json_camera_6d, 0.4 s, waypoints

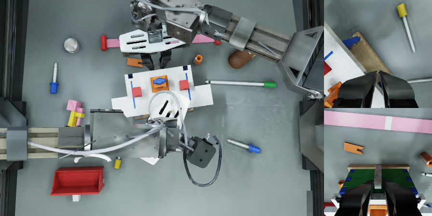R -12 -107 642, 3 36 93, 99 -13 2, 13. L -1 28 608, 7 -8 99, -48 87 10, 0. Camera 714, -1 -7 -100
{"right": {"position": [-0.012, -0.107, 0.642], "rotation": [-0.124, -0.925, 0.360, 0.992, -0.126, 0.019], "gripper": 0.013}, "left": {"position": [-0.001, 0.028, 0.608], "rotation": [0.873, 0.487, -0.020, -0.483, 0.870, 0.104], "gripper": 0.000}}

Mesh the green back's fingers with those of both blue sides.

{"right": {"position": [-0.012, -0.112, 0.644], "rotation": [-0.117, -0.926, 0.360, 0.993, -0.117, 0.022], "gripper": 0.028}, "left": {"position": [-0.031, 0.069, 0.580], "rotation": [0.653, 0.757, -0.025, -0.755, 0.653, 0.060], "gripper": 0.034}}
